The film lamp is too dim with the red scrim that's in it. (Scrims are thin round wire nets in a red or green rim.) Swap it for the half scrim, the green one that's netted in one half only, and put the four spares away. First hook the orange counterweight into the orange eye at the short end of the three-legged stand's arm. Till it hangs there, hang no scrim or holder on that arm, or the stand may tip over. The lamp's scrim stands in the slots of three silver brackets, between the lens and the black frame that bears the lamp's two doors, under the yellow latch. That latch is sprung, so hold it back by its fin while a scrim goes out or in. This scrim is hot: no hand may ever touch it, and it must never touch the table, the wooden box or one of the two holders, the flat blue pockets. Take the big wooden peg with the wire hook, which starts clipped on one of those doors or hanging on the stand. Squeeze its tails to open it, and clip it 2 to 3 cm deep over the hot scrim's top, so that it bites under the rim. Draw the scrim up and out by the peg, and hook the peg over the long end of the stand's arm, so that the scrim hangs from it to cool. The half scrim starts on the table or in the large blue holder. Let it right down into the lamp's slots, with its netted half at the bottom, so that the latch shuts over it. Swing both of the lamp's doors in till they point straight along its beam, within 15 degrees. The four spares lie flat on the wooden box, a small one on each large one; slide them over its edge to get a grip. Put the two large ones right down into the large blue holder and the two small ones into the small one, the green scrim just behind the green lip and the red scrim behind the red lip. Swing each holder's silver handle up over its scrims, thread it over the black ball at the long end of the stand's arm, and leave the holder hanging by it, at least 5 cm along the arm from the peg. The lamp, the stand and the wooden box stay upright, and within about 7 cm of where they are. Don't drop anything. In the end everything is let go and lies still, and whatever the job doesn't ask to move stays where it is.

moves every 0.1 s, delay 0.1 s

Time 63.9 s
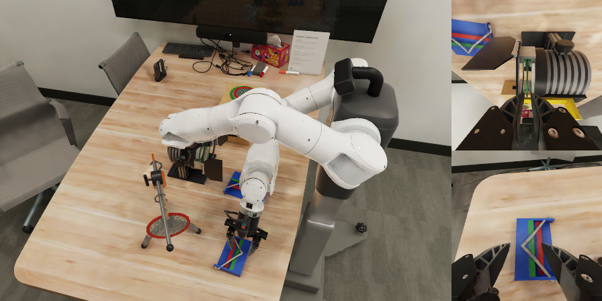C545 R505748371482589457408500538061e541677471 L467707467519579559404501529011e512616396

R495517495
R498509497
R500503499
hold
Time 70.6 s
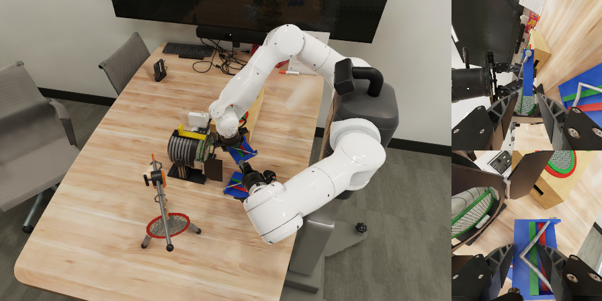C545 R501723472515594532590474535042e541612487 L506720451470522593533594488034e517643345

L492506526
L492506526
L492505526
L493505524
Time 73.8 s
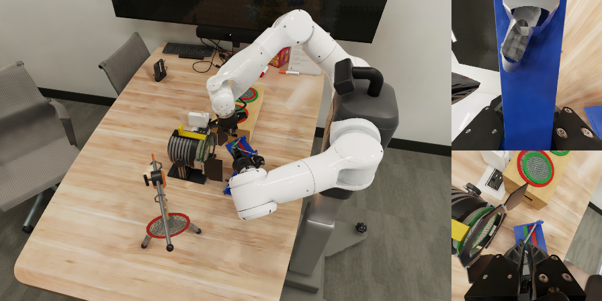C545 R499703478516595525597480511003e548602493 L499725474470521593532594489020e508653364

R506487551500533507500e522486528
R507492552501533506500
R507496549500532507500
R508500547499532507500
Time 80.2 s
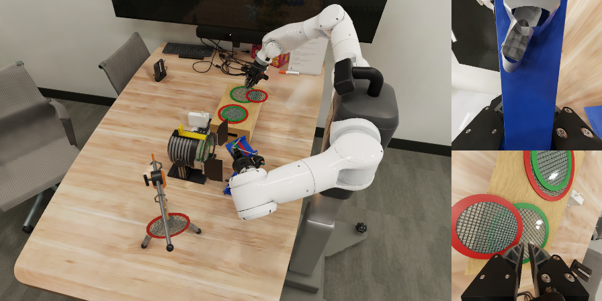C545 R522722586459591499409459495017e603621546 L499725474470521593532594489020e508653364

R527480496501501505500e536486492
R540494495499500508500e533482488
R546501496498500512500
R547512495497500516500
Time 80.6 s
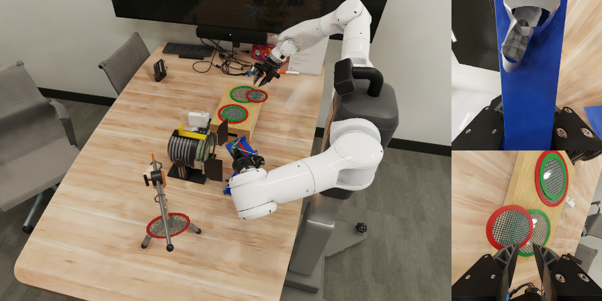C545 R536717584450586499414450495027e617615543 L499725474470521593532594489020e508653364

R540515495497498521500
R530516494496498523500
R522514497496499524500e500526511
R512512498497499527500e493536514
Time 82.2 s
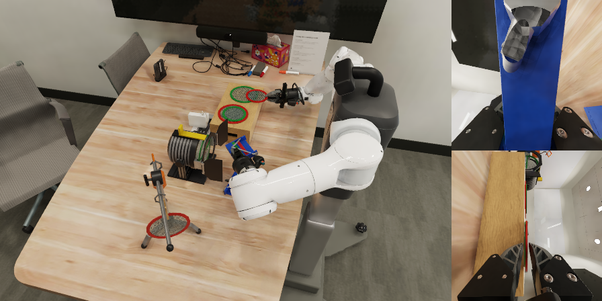C545 R544730577401500486499400501008e623664545 L499725474470521593532594489020e508653364

R499498503
R499498503
R499498502
R499499502
R499499501
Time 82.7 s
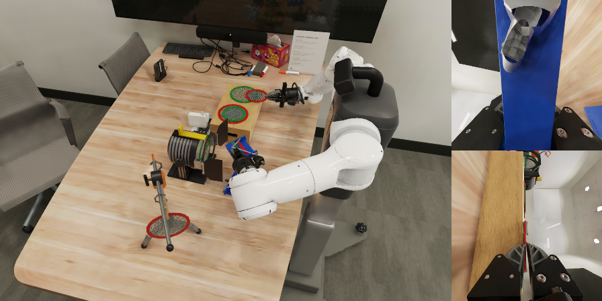C545 R544729577401500486500400501004e623663545 L499725474470521593532594489020e508653364

hold
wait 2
R502487496
R505474491500500498497
R504472471500498493497
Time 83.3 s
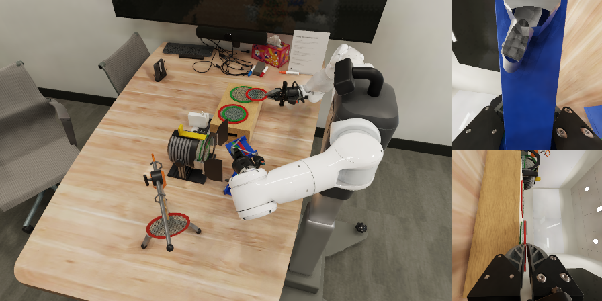C545 R544725577401501487500400500004e623658546 L499725474470521593532594489020e508653364

R501476452499496489497
R501478443498495489497
R502479443498494490497
R504482443497493491497e472451493
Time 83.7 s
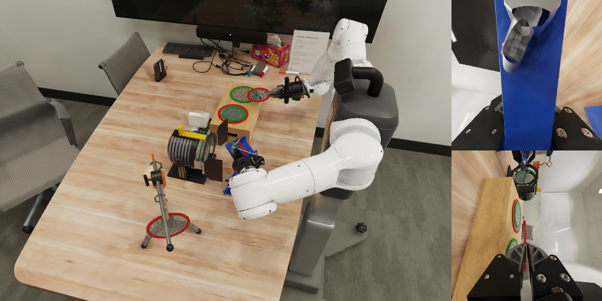C545 R545715559403515482485401498004e618631548 L499725474470521593532594489020e508653364

R505482443498493492497e471457491
R506486441497492493497
R507487443496491494497
R507490443496490495497
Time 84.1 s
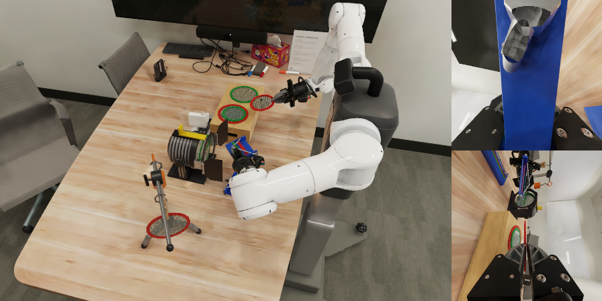C545 R546708535408525470475403499004e609615544 L499725474470521593532594489020e508653364

R506492443495489495497
R505494444493488495497
R503495445493487496497
R500496448492488495497
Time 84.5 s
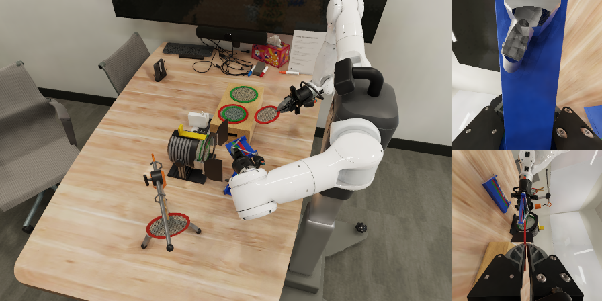C545 R548705512416528453468405501004e605608541 L499725474470521593532594489020e508653364

R497497451492488495497
R495497456492489495497
R493497461492491495497e486503501
R495498478495495498497e488502500
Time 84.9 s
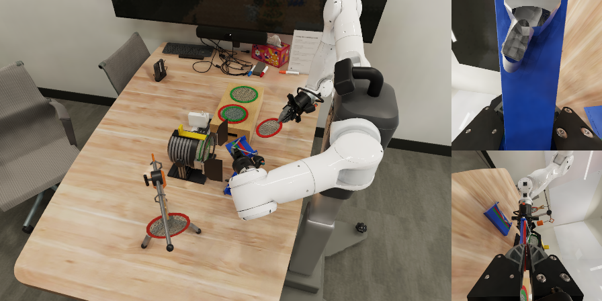C545 R546704493428528437460409505004e602608541 L499725474470521593532594489020e508653364

R500499493
hold
hold
hold
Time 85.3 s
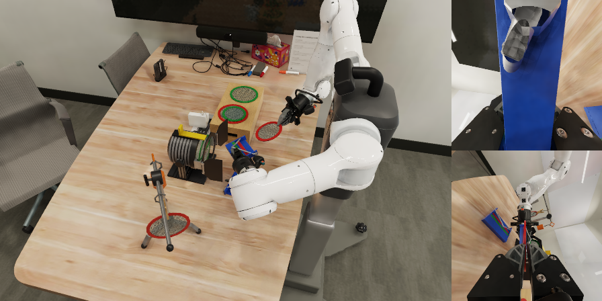C545 R546704489430527434459409507004e600610541 L499725474470521593532594489020e508653364

R491507495
R482514491
R480514491500500502497
R483513492
R488512494499501502497
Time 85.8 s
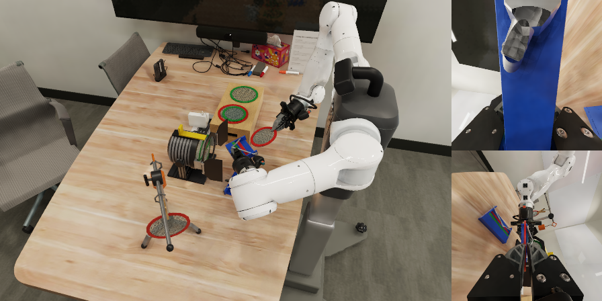C545 R540709485430527434459409506004e602617545 L499725474470521593532594489020e508653364

R491511495
R491510495499501502497
R489507495
R488506496500501502497e505518504
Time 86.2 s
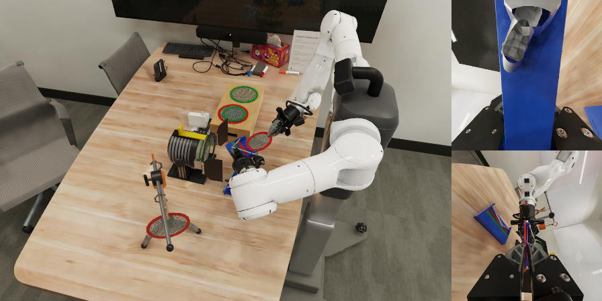C545 R535714483429524434461408508004e606627548 L499725474470521593532594489020e508653364

R487506496500501503497e507520504
R486507495498501504497
R485507494498501506497
R484506494498501504497
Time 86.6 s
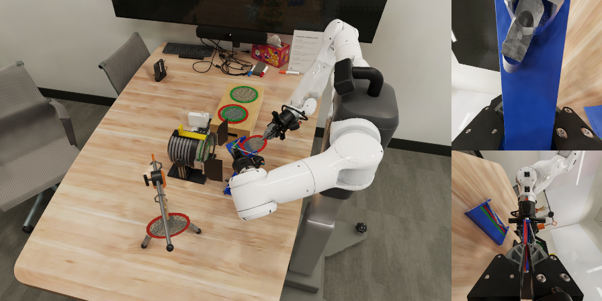C545 R530717481427520434466406509004e613639549 L499725474470521593532594489020e508653364

R483504495499502502497
R482502496
R482502495499500502497
R489501497e506523491
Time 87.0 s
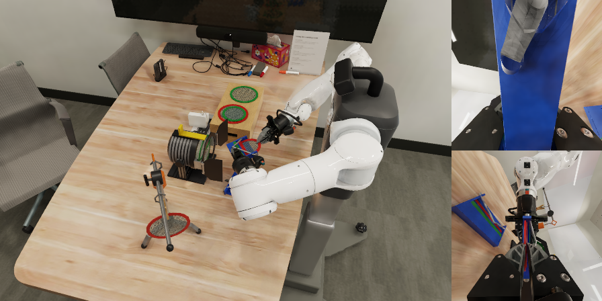C545 R523719478426517435469406511004e631660543 L499725474469521593532594489020e508653364

R495499500
R498499500
hold
hold
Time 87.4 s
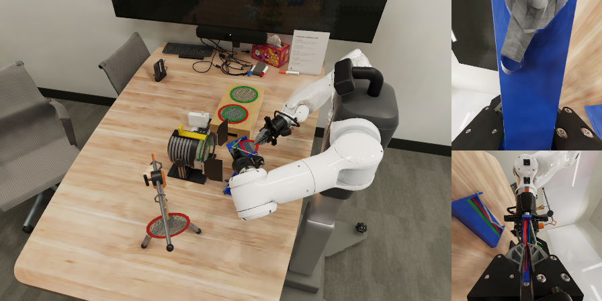C545 R522719477426516435469405511004e632665541 L499725474469521593531594489020e508653364

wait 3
R499499500500501501514
R499499500500501501511
R500499500500500500507
hold
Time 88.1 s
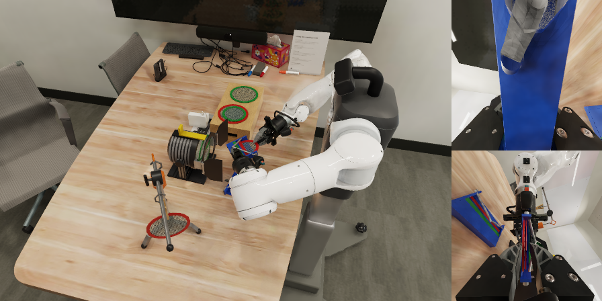C545 R521719477426516435470405511014e632665541 L499725474469521593532594489020e508653364

hold
hold
R511498510
R522495521
R520500526502502502485
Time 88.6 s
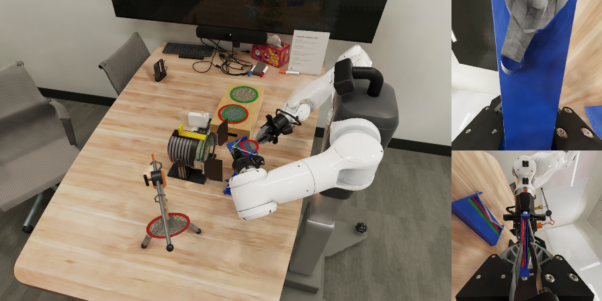C545 R524718481425515435471405512014e631660543 L499725474469521593532594489020e508653364

R514506525503504505485e508491498
R500508534506507501500
R486504540508508497500
R473498546510509491500
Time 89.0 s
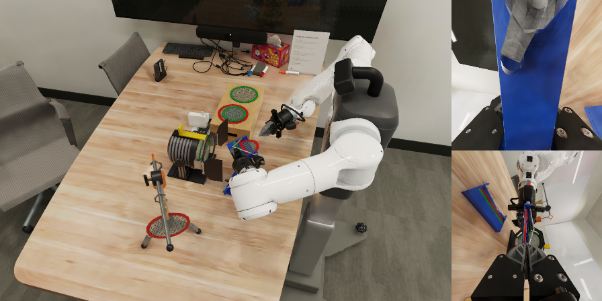C545 R527719493421517441474404507000e632652544 L499725474470521593532594489020e508653364

R467497550512510486500
R463491549513509484500
R462492548513509481500
R459492547513508480500e462483516
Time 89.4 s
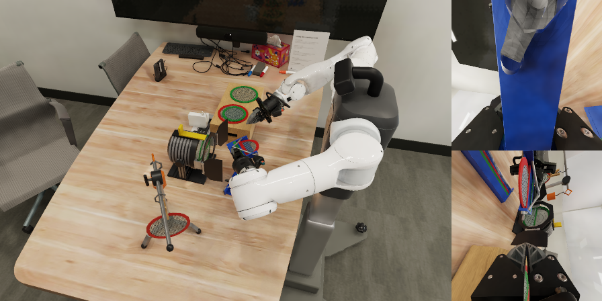C545 R516720511421542456454411498000e635652543 L499725474470521593532594489020e508653364

R459495548514509479500e450478517
R461500546514509479500
R462504544512509478500
R468507540510509481500
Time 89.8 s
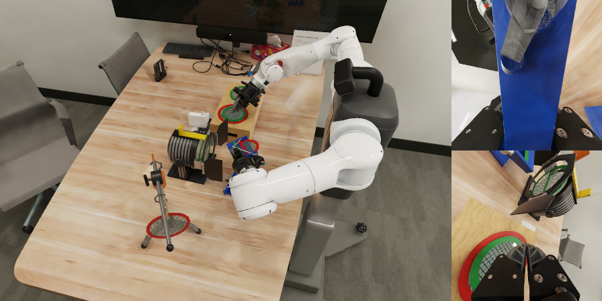C545 R499719533438576479424436490000e613643549 L499725474470521593532594489020e508653364

R472507535509508485500
R481514529507508486500
R485517524506508488500
R492511515504505494500
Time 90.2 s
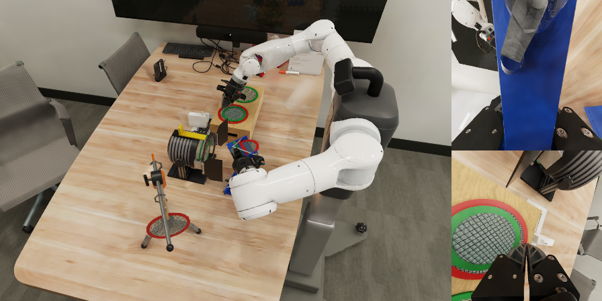C545 R488724546456590494410456493000e592638549 L499725474470521593532594489020e508653364

R498504506
R501502502
hold
hold
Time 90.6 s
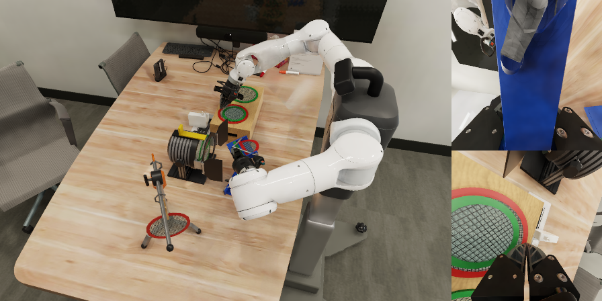C545 R487726548459591498409459494000e587637548 L499725474470521593532594489020e508653364

hold
R500505501
R499510501
R500510501
R500506500
R500505500
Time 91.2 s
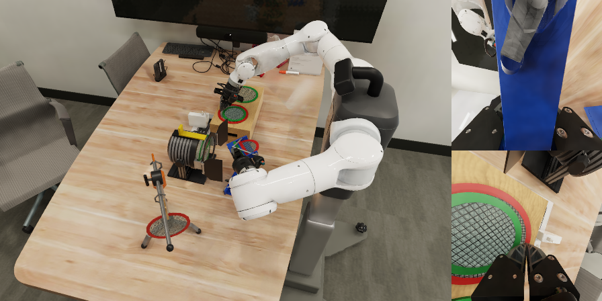C545 R487729548459591498409459495000e586638548 L499725474470521593532594489020e508653364

R501505500
R505504499
R509503498
R515503496
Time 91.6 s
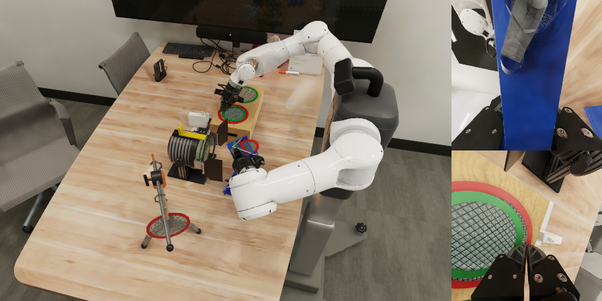C545 R488730548458591498409458495000e587639548 L499725474470521593532594489020e508653364

R519503494
R520503493
R520503493
R520503493
